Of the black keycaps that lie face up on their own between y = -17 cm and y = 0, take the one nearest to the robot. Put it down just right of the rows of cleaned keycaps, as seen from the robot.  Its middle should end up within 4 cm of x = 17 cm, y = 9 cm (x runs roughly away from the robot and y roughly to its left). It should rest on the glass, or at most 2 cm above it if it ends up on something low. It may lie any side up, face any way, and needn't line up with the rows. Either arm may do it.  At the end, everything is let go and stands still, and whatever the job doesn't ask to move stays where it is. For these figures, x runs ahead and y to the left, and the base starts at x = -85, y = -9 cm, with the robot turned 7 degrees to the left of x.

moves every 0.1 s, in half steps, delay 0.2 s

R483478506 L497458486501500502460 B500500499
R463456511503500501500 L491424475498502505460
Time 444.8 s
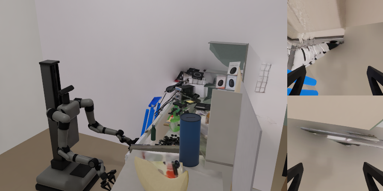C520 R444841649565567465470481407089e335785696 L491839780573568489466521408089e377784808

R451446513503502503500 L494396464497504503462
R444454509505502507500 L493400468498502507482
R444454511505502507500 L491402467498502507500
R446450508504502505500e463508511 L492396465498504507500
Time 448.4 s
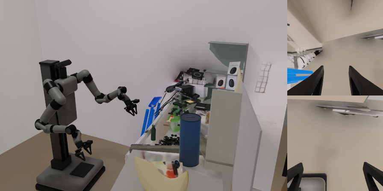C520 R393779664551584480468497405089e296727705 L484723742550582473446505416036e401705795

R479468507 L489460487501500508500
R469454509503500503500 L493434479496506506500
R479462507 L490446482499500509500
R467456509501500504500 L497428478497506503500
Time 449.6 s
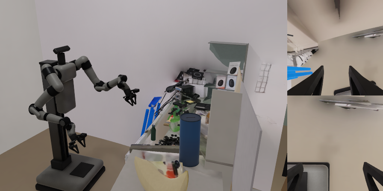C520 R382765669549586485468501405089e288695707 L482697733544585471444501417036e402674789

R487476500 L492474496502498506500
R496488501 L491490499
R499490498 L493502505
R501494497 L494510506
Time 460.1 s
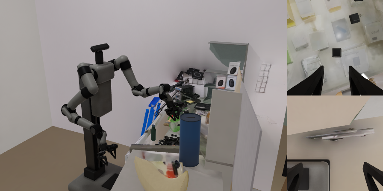C520 R446761621544587476450501413089e363686677 L561699660537587467433500426036e489665728

L500500488
L498504497
hold
hold
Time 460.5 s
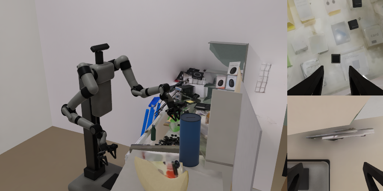C520 R446761621544587476450501413089e363686677 L562699658538586466432501426036e489665726

hold
hold
L505514497500498500500
L510524494
L511524491
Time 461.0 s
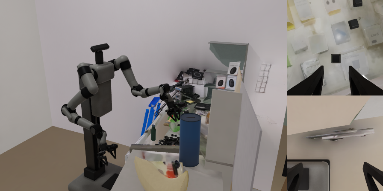C520 R446761621544587476450501413089e363686677 L563700658538586467433501426036e488665726

L508508493
L507500492
L510498490
L508502491e496494486
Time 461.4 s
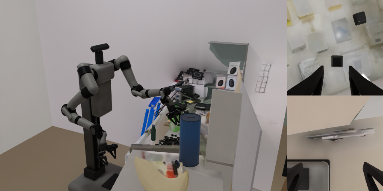C520 R446761621544587476450501413089e363686677 L563706658537587467433500426036e488664725

L508506493e495496487
L502502492
L502504492
L506504494
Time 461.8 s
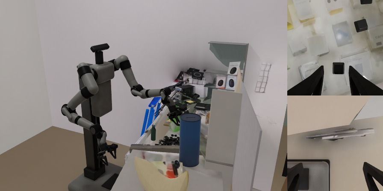C520 R446761621544587476450501413089e363686677 L565707656537587467433501426036e488663723

L504504495500498500473
L502500499500498500473
L501498502500500500484
L499494498499500498494
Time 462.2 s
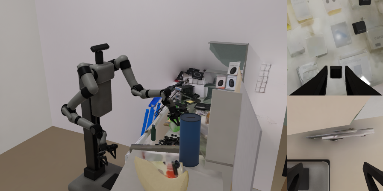C520 R446761621544587476450501413089e363686677 L566707655538586466433500426016e488663723

L499492498499500498494
L499496498500500500494
hold
L499496498
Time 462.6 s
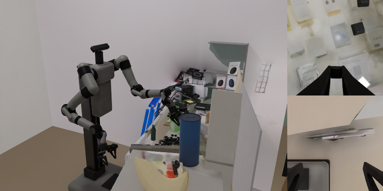C520 R446761621544587476450501413089e363686677 L565707655538586466433500426016e488663722

hold
L500496500
L500496500
hold
L501472502
L502448503
L511434531499494498490
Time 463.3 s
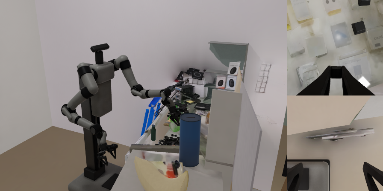C520 R446761621544587476450501413089e363686677 L565707656537587467433500425016e488663723

L516432560496490498490
L519466581499488498490
L515500581501488502490
L509516578502490503490
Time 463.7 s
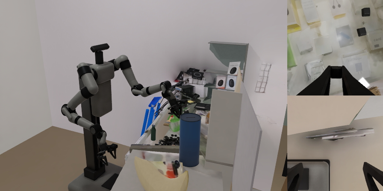C520 R446761621543587476450501413089e363686677 L568692664542585468437501422016e489664726

L506508550501494502490
L509502548498494501490
L509504559498492501490
L516506579502490499490
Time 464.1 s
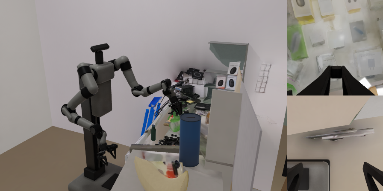C520 R446761621543587476450501413089e363686677 L569695676541586470441500419016e489668733

L510510557503494501490
L506522534
L503530521
L501534518
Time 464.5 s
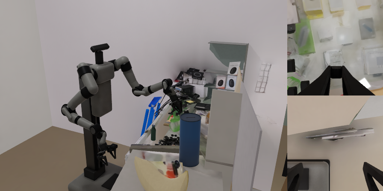C520 R446761621543587476450501413089e363686677 L572697687543586474446502416016e490670740

L500532516e487516510
L500524507496500500490e488514503
L500512504
L497508495
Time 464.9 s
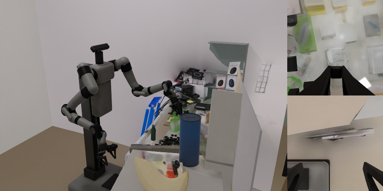C520 R446761621543587476450501413089e363686677 L573703692543587475446502416016e489672743

L500508496
L501514497
L499516498
L499516498
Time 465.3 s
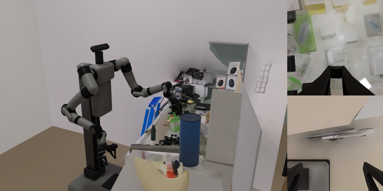C520 R446761621543587476450501413089e363686677 L573705691543586473446501416016e488673744

L499514498
L498508497
L498502497
L497502495
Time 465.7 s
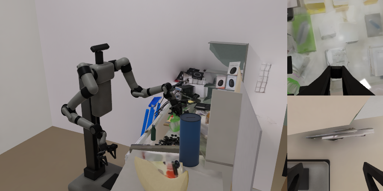C520 R446761621543587476450501413089e363686677 L573707692543586473446501416016e487673744

L498502497
L498502497
hold
hold
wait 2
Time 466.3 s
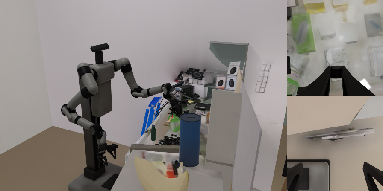C520 R446761621543587476450501413089e363686677 L573707691543586473446501416016e487673744

L500498500500500500515
L499498498500500500515
L500498500500500500513
hold
hold
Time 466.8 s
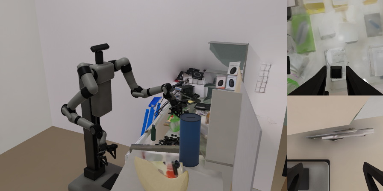C520 R446761621543587476450501413089e363686677 L573707691543586473446501416030e487674744

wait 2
L497472502
L493448504
L488418507
L491402512497502495500
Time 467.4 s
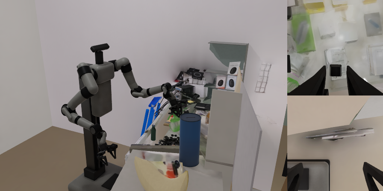C520 R446761621543587476450501413089e363686677 L571704691542587473445501416030e488672745

L499426514502500496500
R501494502 L504468514
R506488499 L501488506
R504498500 L502492503
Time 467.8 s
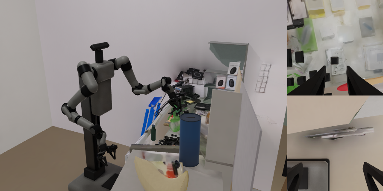C520 R444762621542587476450501414089e363683677 L569692692543586472445501417030e489668747

R498508501 L499496503
R498508501 L499496503
R501504502 L501496502
L501496502
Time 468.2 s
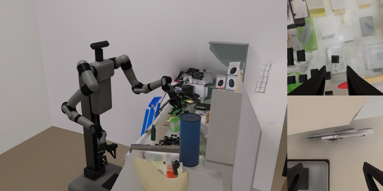C520 R445760621543587475450500413089e364682677 L569691693543586472445501416030e489667747

L501496502
L501498502
hold
hold
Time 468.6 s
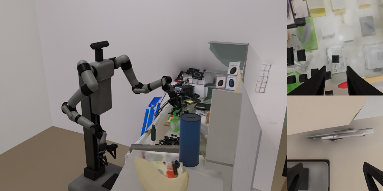C520 R446761621543587476450501413089e364682677 L569691693543586472445501416030e489667747

hold
hold
hold
hold
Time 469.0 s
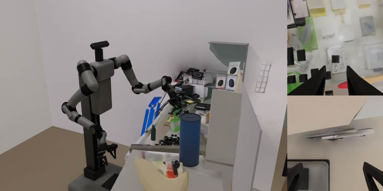C520 R446761621543587476450501413089e364682677 L569691693543586472445501416030e489667747

hold
hold
hold
hold
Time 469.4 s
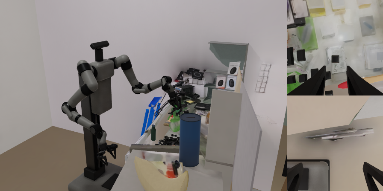C520 R446761621543587476450501413089e364682677 L569692693543586472445501416030e489667746

hold
hold
hold
hold
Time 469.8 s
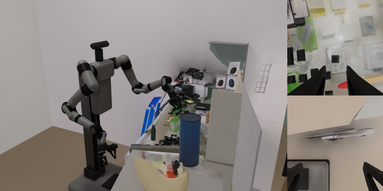C520 R446761621543587476450501413089e364682677 L569692693543586472445501416030e489667746

done
